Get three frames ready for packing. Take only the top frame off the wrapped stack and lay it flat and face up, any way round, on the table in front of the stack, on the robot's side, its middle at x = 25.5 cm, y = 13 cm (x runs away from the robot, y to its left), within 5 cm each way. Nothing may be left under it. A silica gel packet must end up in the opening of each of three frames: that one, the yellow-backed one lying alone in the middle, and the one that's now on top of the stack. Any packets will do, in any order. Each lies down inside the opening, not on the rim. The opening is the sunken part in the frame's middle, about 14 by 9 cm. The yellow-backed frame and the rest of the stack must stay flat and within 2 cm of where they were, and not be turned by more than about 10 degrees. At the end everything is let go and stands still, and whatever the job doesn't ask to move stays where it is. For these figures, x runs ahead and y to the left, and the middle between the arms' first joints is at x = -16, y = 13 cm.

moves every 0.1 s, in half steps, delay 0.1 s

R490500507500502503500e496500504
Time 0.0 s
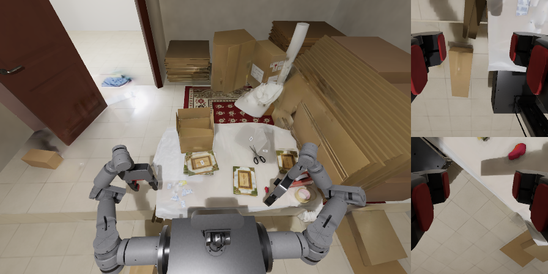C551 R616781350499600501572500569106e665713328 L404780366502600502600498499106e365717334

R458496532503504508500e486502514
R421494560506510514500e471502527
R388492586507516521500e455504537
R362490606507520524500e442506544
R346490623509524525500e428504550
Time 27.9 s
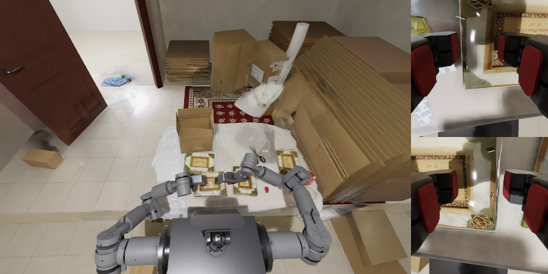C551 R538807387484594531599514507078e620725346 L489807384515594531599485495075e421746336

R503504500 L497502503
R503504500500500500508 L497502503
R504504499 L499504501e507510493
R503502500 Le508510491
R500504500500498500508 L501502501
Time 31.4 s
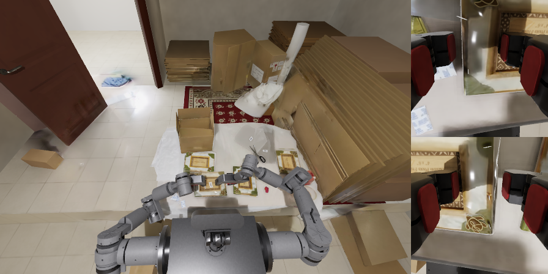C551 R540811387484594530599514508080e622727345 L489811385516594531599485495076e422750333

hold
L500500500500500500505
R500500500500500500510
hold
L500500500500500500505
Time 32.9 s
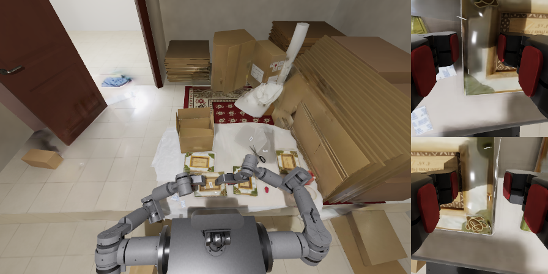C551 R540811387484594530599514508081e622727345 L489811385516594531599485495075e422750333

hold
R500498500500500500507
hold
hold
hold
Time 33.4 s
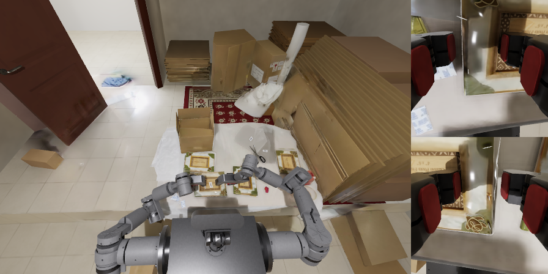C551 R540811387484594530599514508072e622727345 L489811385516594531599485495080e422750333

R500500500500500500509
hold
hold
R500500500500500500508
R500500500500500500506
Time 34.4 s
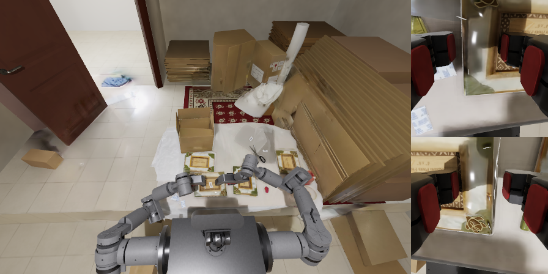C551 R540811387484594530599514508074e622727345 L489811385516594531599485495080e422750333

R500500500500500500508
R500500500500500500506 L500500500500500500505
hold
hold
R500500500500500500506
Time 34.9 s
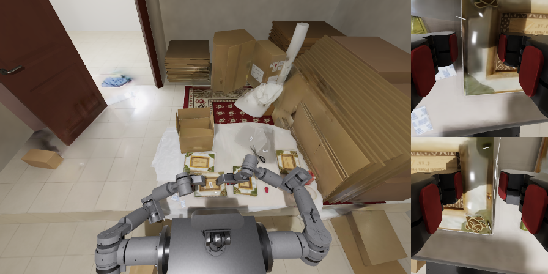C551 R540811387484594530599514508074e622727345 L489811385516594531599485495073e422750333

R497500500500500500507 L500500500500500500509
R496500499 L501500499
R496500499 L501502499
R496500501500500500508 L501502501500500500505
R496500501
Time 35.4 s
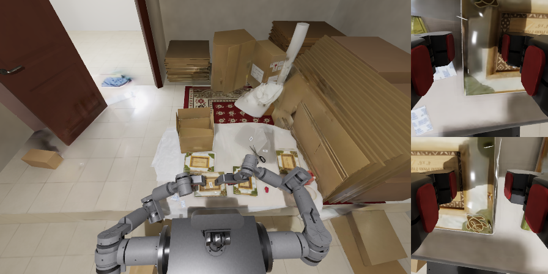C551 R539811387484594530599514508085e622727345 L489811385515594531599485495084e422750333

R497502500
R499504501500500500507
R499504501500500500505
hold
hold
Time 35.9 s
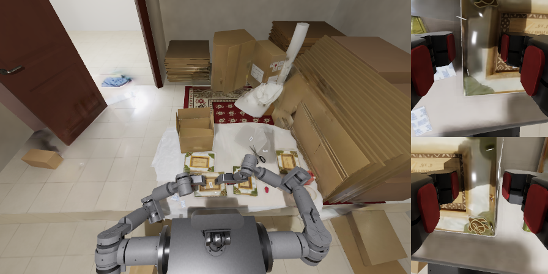C551 R539811387484594530599514507079e621728345 L489811385516594531599485495081e422750333

R500500500500500500509 L500500500500500500506
hold
R500502500500500500460 L500500500500500500460
R500502500500500500460 L500500500500500500460
R501500501500500500460 L500500500500500500460
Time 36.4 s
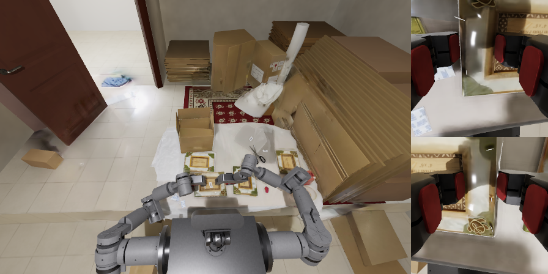C551 R539811387484594530599514507054e621728345 L490811385516594531599485494057e422750333

R499500501500500500479 L500500500500500500473
R499500501500500500489 L500500500500500500480e506506494
R500500500500500500489 L500500500500500500480e506506494
R500500500500500500489 L500500500500500500480
hold
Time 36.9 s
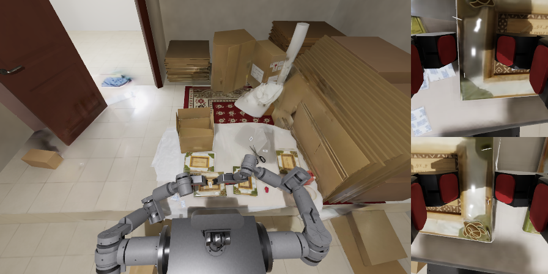C551 R539811387484594530599514507023e621728345 L489811385516594531599485495030e423750333

R500502500 L500502500
R500504500 L501502501
L501502501
L500500500
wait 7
R501500493497500500490 L501500493497500500490
R504498487 L501500487
R505498480494500500490 L505500480494500500490
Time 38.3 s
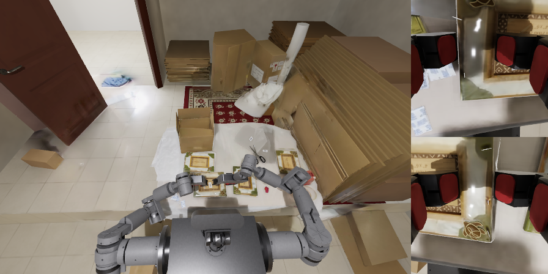C551 R539812387484594529599514507023e621728345 L489812384516594530599485495030e423750332

R505502474492500500490 L505500474492500500490
R505502472492500500490 L505500472492500500490
R504500482494500500490 L504500482494500500490
R504502482494500500490 L505504483493500499490
R504504476492500500490 L507506476492500500490
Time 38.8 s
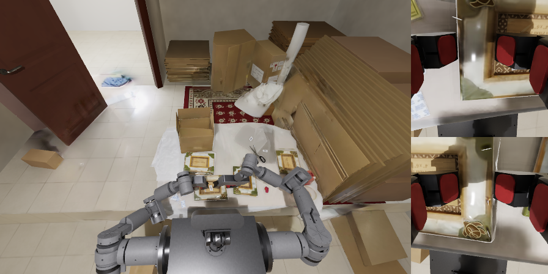C551 R540812381484596524599515506023e622728345 L491812379516596524599485496030e425750332

R505506474490500499490 L507504473492500500490
R505506474492500500490 L507504473493500499490e494490509
R504504482 L504504482e489490511
R504506482496500499490 L504506482494500500490
R504510479493500499490 L504510479492500500490
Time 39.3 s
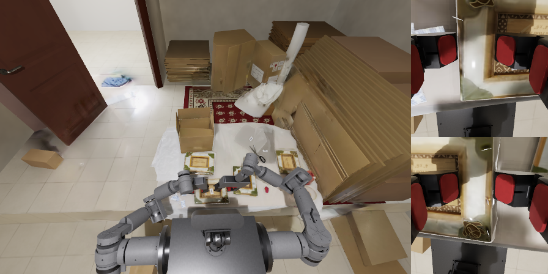C551 R541813375484597517599515506023e622728345 L492813372516597518599485497031e425749333

R505510480493500499490 L504510479492500500490
R503508489 L503508489
R501506496 L503506497
R500502500500500500540 L500502500500500500540
R500496500500500500540 L500496500501500499540e489492509
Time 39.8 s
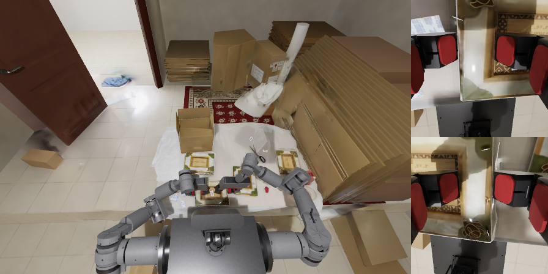C551 R542815372485598513599514505024e622729344 L492815369515598514599485497031e426748333

R500494500500500500540 L500494500500500500540e490490510
R500494500500500500518 L500494500500500500509
R497488500500500500513 L501490501500500500511
R497484500 L500488500
R500476500 L500478500
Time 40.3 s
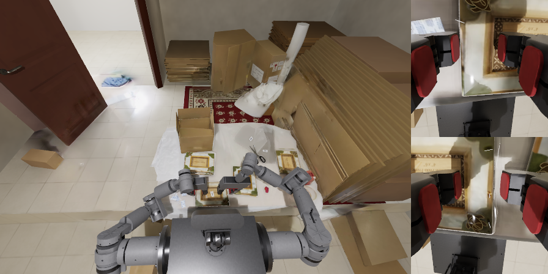C551 R542814371486598513599514505067e622728345 L492813370516598515599485498070e425746335

R501468501500500500508 L499470499500500500505
R507442501501500501534 L493442499500500500529
R514420500501498501531 L487420499500500500533e493442535
R540416502499500501508 L473424507500516500508e462434541
R564420506 L461434517500534500500
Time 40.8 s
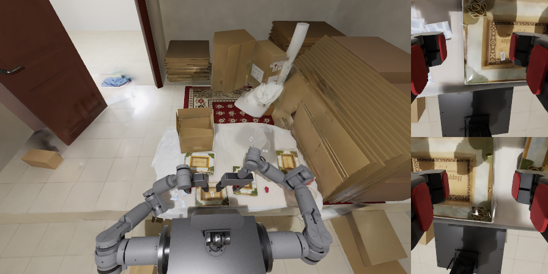C551 R544799371484598513599515505106e623721347 L490800370516598514599485495106e425738339

R572420509 L456438522500538500500
R572420509 L458438520501538499500
R572422509 L459436519500538500500e442430525
R572422509 L458438520500538500500e446426523
R572420509 L456438522500536500500
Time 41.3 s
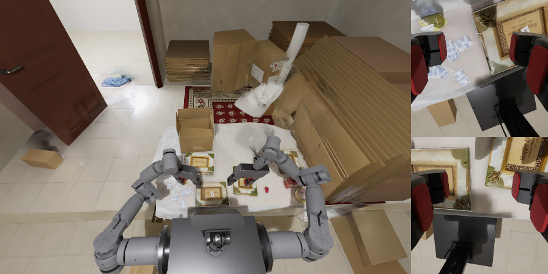C551 R561780373484598513599515504106e633710347 L479785375519598508592485465106e414724347

R572420509 L459436519500538500500
R572418509 L458436520500538500500
R572420509e544434476 L459436522501538499500
R542454505e530456481 L477462512501520499500
R510486501 L494488503
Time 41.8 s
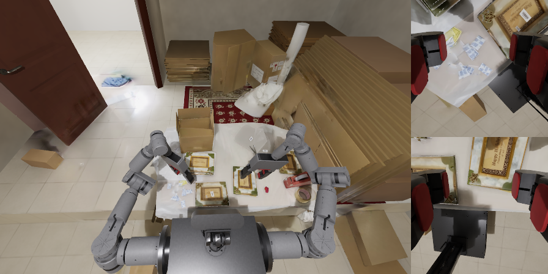C551 R581757376484598513599515504106e644696342 L468767381521598502574485434106e406707349

hold
hold
hold
L500504500500502500500e500500500
L497510500499506499500e494506500
L494518497497512497500e487512499
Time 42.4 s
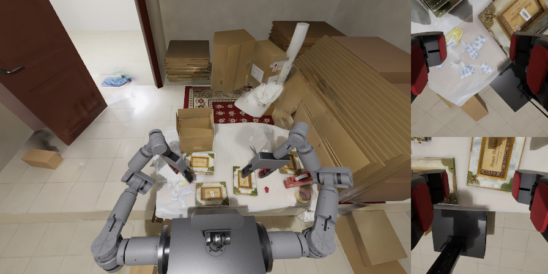C551 R582756376484598513599515504106e645694342 L467767381521598501572485432106e405706349

L491526497497516494500e477520497
L487534496499520493500e469528495
L484540496498524490500e465534493
L483546495498526490500e462538490
L480550492500528489500e457540486
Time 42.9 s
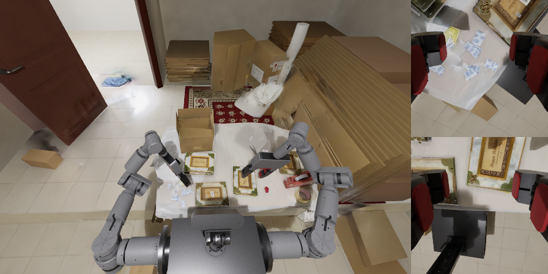C551 R582756376484598513599515504106e645694342 L464774380526596496559480422106e399712348

L477554489500530486500e455542483
L474554489501530487500e453542479
L472556486503530486500e453540476
L470556488504530484500e450540474
L466556486506528486500e450538471
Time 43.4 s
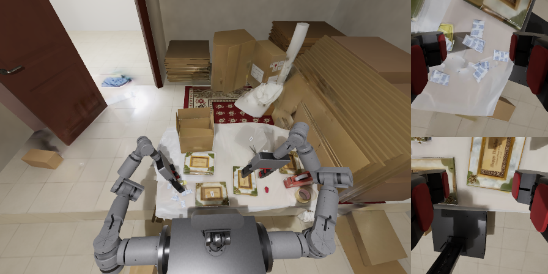C551 R582756376484598513599515504106e645694342 L457790377536592487529476408106e386724343

L467552485507528487500e454534469
L467550485508526489500e457530469
L467548485508524489500e459528468
L467544485507522490500e463522469
L472536486508520491500e467518473
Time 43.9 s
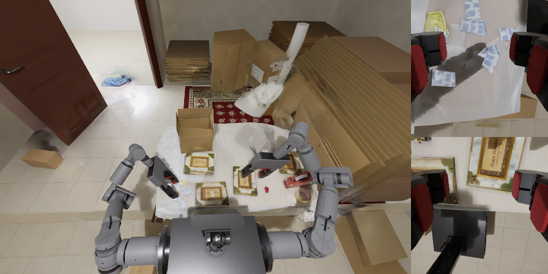C551 R582756376484598513599515504106e645694342 L449803373543589483503480402106e374732335

L474530489508516491500e471516475
L479524490506514494500e479512479
L484518493504510496500e487506487
L493510496503504497500e490504490
L499504499e496502496
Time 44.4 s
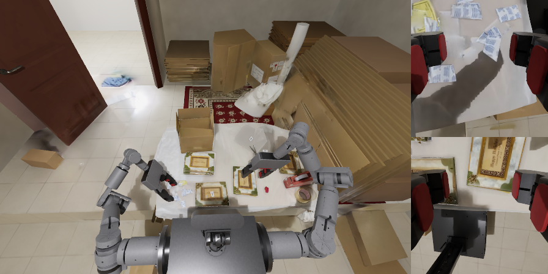C551 R582756376484598513599515504106e645694342 L443810370546587483489486402106e368735330

hold
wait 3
L497508503
L496518507
L499514504
L500506500
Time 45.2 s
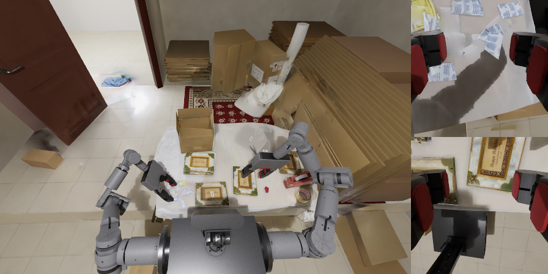C551 R582756376484598513599515504106e645694342 L443812371547587483489486402106e368736329

L500504500
hold
L500502500
L499504499
L497504497
L494502500
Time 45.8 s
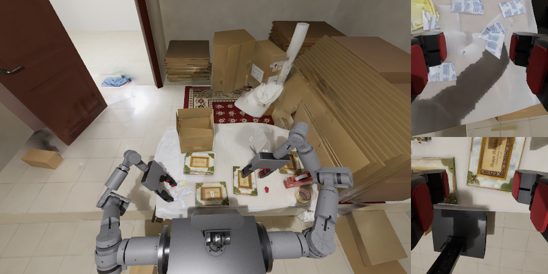C551 R582756376484598513599515504106e645694342 L443813371547587483489487402106e367736328

L486500500
L477500500500498500500
L477502500500496500500
L480504497499494501500
L482502499
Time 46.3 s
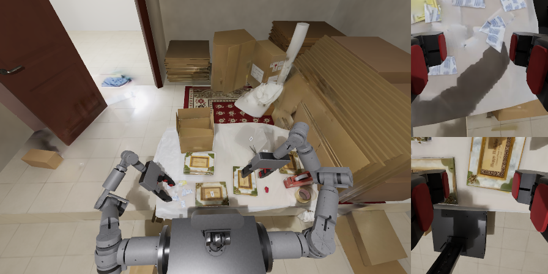C551 R582756376484598513599515504106e645694342 L440813371548586484490487401106e365736327

L483502500500496500500
L483502500
L484502499499496501500
L486500500
L487500499
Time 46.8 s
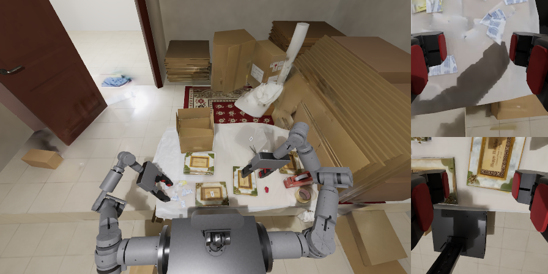C551 R582756376484598513599515504106e645694342 L435813372548587485493487401106e363736325

L487502499500496500500
L489502500
L490502499
L493502499
L493500499
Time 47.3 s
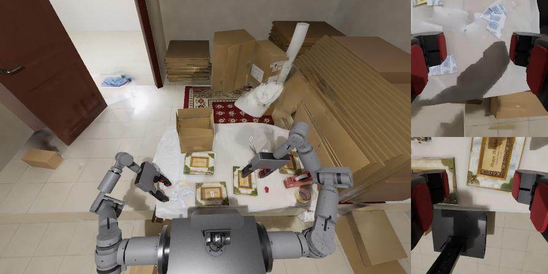C551 R582756376484598513599515504106e645694342 L433813371548587486495487401106e361736323

L493500499500498500500
L493502499
L494502500
L494500500
L494500500499496501500
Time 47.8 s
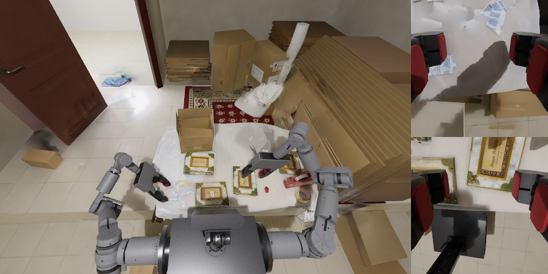C551 R582756376484598513599515504106e645694342 L431813371548586487495487401106e360736322

L494502500
L496502499
L496500499
L494500500
L493502499500498500500
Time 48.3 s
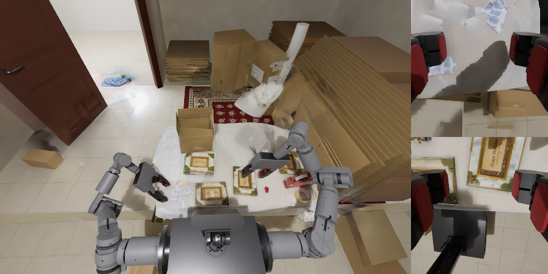C551 R582756376484598513599515504106e645694342 L430813371548587487497487401106e360736322

L493502499
L496502499
hold
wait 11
L489500500
L477500497
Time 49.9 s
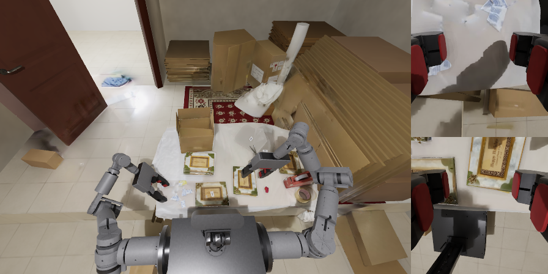C551 R582756376484598513599515504106e645694342 L429814371548587488498487401106e359736321

L472500497
L480500497
L501500499
L516498501
L513480501
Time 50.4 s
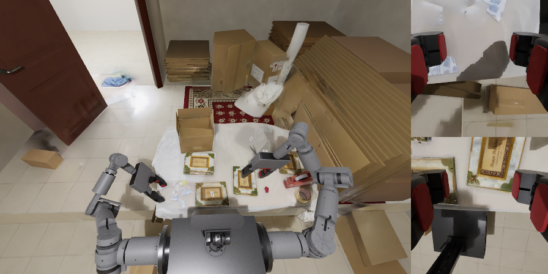C551 R582756376484598513599515504106e645694342 L425814371548587488498487401106e357735320

L510462501
L494432500
L479408499
L487442499
L499484501
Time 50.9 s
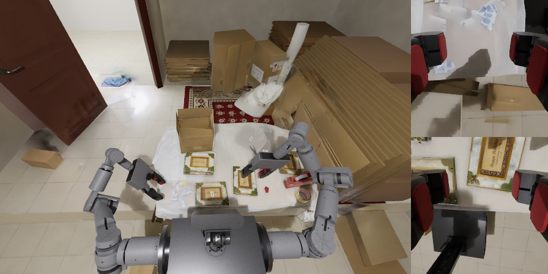C551 R582756376484598513599515504106e645694342 L424800371548587488498487401106e357729323

L501500499
hold
L501500501499496499500e499500499
L500504508491482497500e499500499
L495508517480464495500e499500499
L490512524470448493500e499500499
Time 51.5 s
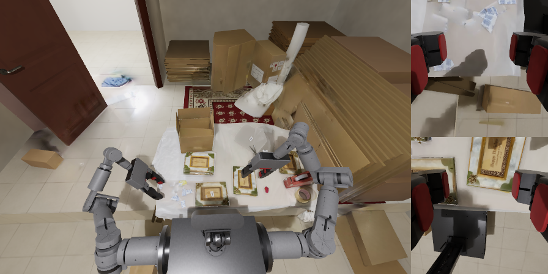C551 R582756376484598513599515504106e645694342 L423799371550586487507481402106e356729323

L486516531463436492500e499500499
L481520534456428491500e497500497
L478524534453426491500e497500497
L475526534452426489500e496500496
L472526531452428489500e497502494
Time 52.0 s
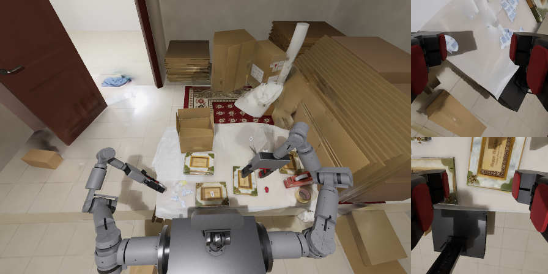C551 R582756376484598513599515504106e645694342 L419804378561579490554450432106e355729322

L472524529456434491500e497502494
L475522523463446492500e496504493
L482518516473460493500e497502494
L489512509484476496500e496502493
L496504504494490497500e497502497
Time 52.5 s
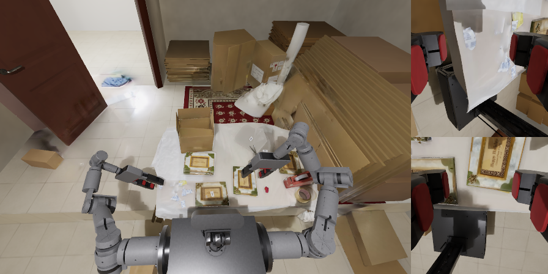C551 R582756376484598513599515504106e645694342 L412811385570571499571430493106e355729321

hold
hold
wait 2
L501510501
L504522501
L507528501
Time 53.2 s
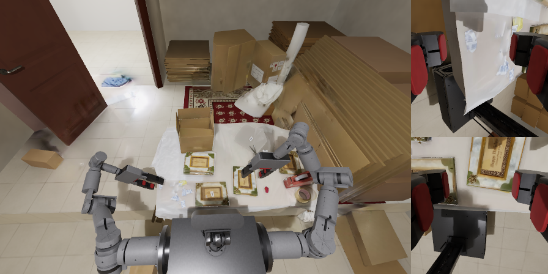C551 R582756376484598513599515504106e645694342 L412811386571570501570429496106e355729321

L507528501
L506528503
L506522503
L506522503
L506526500
